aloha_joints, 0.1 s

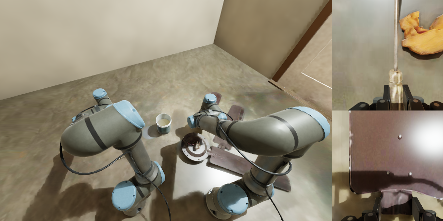R joints -70 -105 -120 -46 92 47, 501 -203 41, 0 0 -100, -46 -89 0, 46. L joints -52 -104 -112 -52 90 124, 496 468 93, 1 0 -100, -100 -6 -1, 21. Camera -75 33 944, 63 4 -78, 3 -100 -2
[-0.905, -1.816, -1.955, -0.915, 1.578, 2.173, 0.24, -1.218, -1.830, -2.088, -0.799, 1.603, 0.821, 0.52]

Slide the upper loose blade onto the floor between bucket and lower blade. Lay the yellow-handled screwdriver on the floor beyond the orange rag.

[-0.926, -1.849, -1.914, -0.923, 1.579, 2.152, 0.00, -1.204, -1.841, -2.076, -0.802, 1.601, 0.788, 0.06]
